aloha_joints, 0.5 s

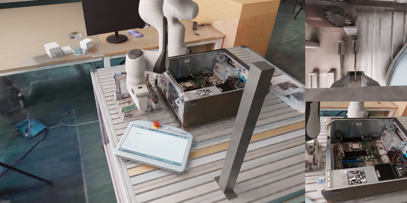R joints -5 39 4 -111 -5 151 -85, 620 -14 61, 2 -1 -100, 74 68 1, 1. Camera 1487 402 812, -74 -28 -60, -36 93 0
[-0.088, 0.678, 0.064, -1.930, -0.093, 2.629, -1.487, 0.02]

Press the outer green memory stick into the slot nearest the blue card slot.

[-0.099, 0.606, 0.077, -1.938, -0.078, 2.541, -1.499, 0.00]
